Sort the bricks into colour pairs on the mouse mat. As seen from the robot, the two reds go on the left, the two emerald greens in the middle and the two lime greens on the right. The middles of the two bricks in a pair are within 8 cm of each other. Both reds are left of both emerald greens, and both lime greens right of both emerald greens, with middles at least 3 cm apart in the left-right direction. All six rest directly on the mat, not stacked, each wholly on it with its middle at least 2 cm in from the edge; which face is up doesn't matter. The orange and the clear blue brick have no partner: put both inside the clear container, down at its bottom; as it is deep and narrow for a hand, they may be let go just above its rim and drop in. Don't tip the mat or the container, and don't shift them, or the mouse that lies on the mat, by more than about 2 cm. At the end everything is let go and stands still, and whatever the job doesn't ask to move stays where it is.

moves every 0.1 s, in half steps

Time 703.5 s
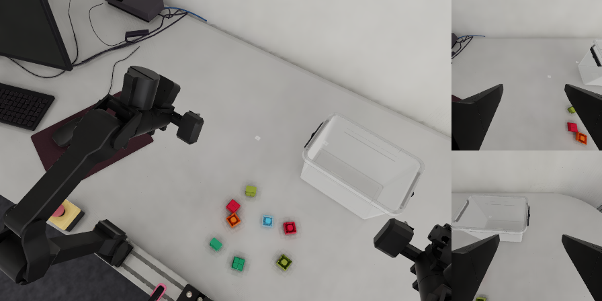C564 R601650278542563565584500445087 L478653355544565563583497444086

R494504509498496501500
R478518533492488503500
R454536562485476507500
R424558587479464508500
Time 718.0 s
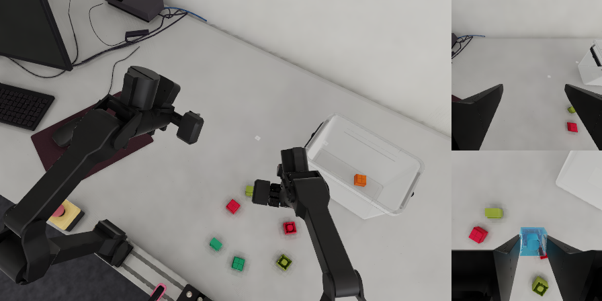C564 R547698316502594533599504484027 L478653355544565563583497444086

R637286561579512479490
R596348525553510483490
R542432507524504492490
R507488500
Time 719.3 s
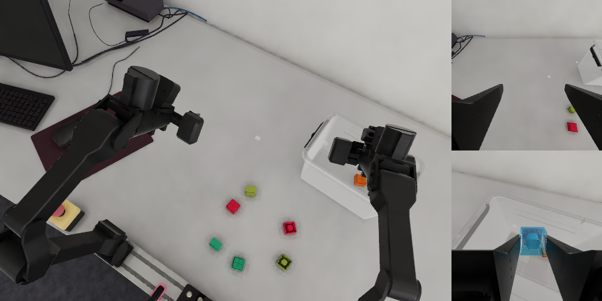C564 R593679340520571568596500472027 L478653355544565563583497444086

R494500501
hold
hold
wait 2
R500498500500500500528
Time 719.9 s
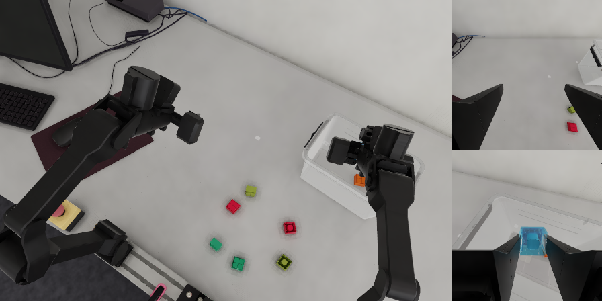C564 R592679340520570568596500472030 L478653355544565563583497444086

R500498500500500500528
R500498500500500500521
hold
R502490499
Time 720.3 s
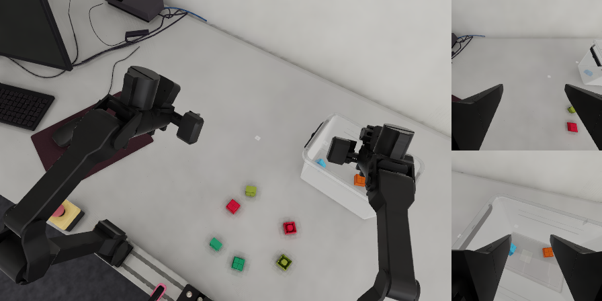C564 R592678340520570568596500472053 L478653355544565563583497444086

R500482500
R500486500
R500496500
hold
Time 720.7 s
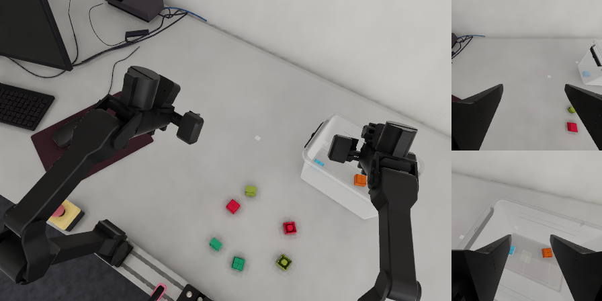C564 R592676340520570568596500472053 L478653355544565563583497444086

hold
R502494492
R513476471502504499500
R524458440502508499500
R534440411503514498500
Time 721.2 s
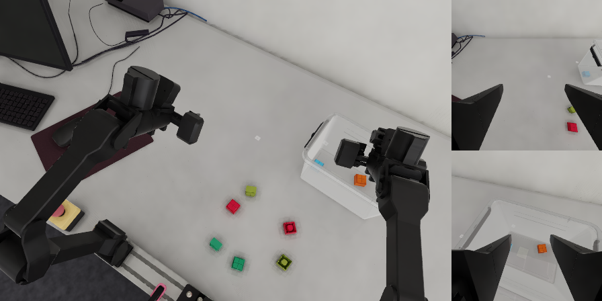C564 R595670332522570568595500469053 L478653355544565563583497444086

R535434386503516498500
R532434370503518498500
R526440359503518498500
R516450356506518499500
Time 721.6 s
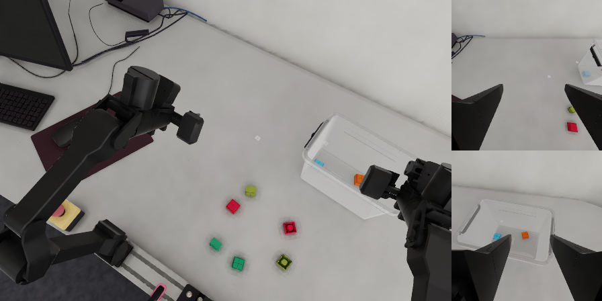C564 R601656306532567567590500457053 L478653355544565563583497444086

R510464360505518497500
R502478374503518498500
R494486395503514498500
R494494422502512499500
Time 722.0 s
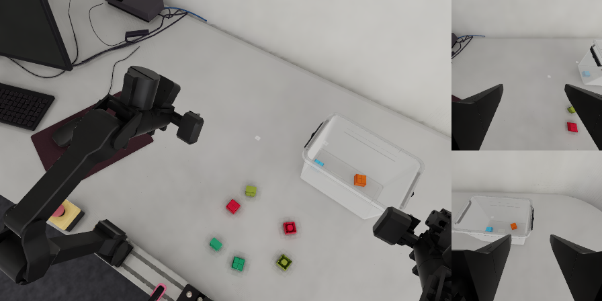C564 R601651283540564565585500447053 L478653355544565563583497444086

R494498452502506499500
R497500480
R500500496
hold
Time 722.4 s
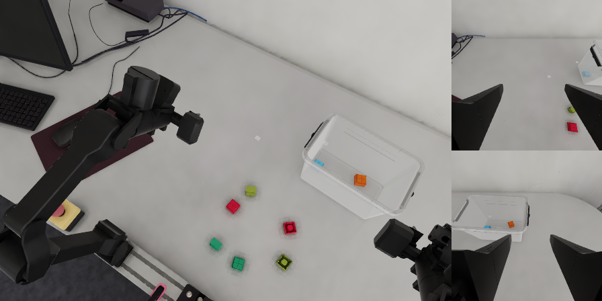C564 R601651278542563565584500445053 L478653355544565563583497444086

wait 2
L512514497496502500500
L544552487484508505500
L583604467467514511500
L608646438456516520500
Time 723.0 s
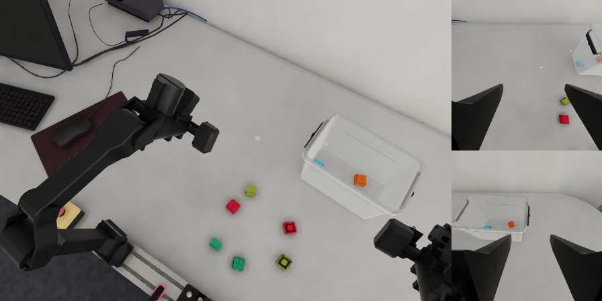C564 R601651278542563565584500445053 L489667350544575549579493439086

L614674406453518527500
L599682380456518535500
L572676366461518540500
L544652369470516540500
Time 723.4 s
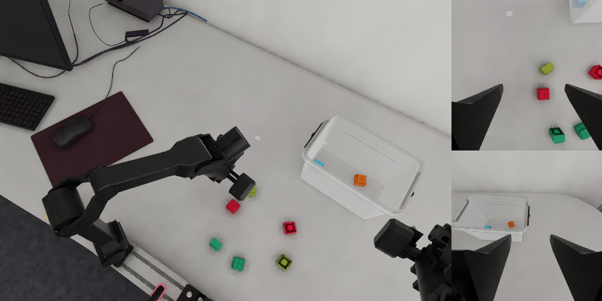C564 R601650278542563565584500445053 L506702326527594519573493432086

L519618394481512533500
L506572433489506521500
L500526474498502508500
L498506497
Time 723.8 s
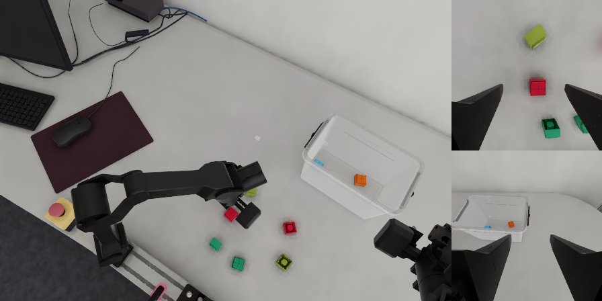C564 R601650278542563565584500445053 L508715314515598512571497430086

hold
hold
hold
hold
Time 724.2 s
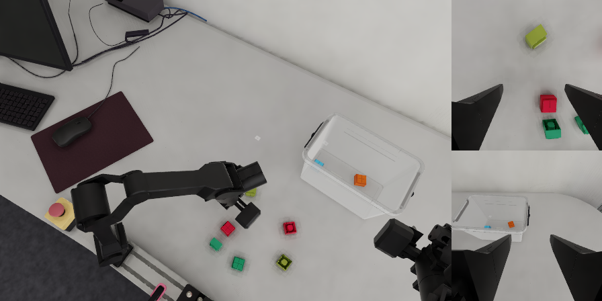C564 R601650278542563565584500445053 L507715314515598512571498430086

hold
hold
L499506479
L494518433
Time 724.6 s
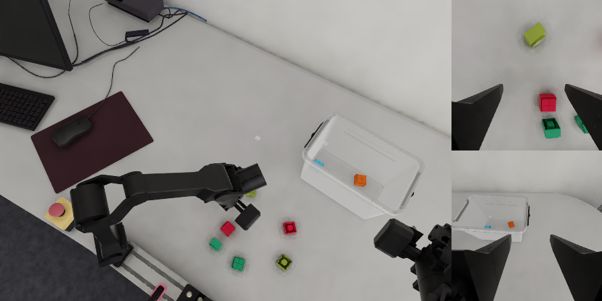C564 R601650278542563565584500445053 L507716311515598512571498429086

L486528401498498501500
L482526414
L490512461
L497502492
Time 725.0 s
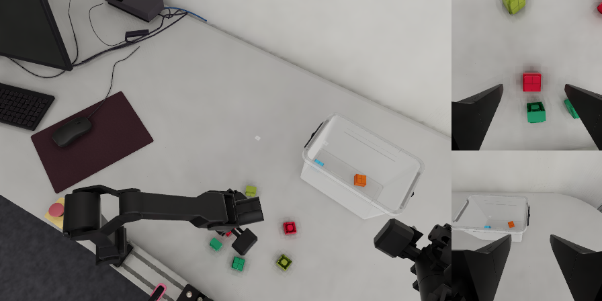C564 R601650278542563565584500445053 L505719298514598512572498430086

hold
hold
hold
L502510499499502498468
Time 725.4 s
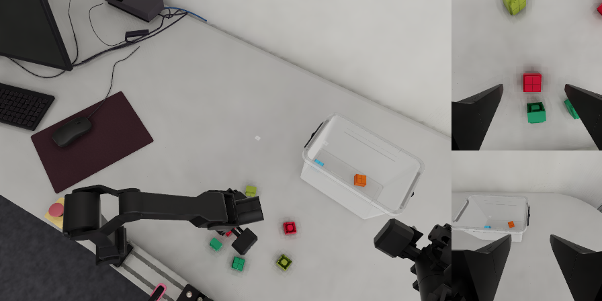C564 R601650278542563565584500445053 L505720298515598512572498430079

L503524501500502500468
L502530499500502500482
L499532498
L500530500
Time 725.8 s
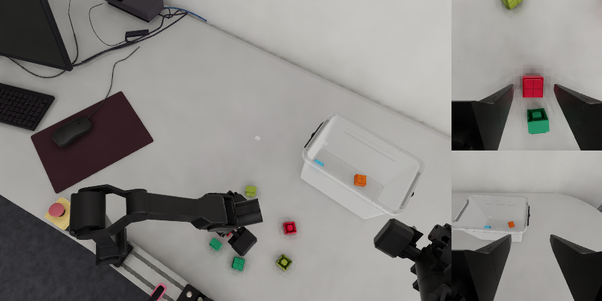C564 R601650278542563565584500445053 L505725298515598512571497430055

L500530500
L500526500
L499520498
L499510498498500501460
